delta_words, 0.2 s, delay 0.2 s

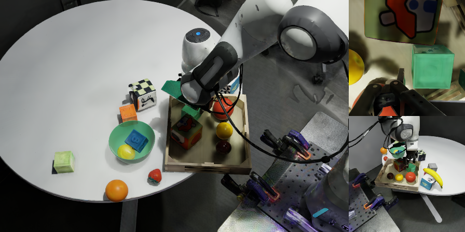R 65 1040 747, 0 100 0, -80 0 60, 75. Camera 1110, 0 83 56, 100 0 0

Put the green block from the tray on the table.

R left 5 down 26 away 3 ccw 1 open 1
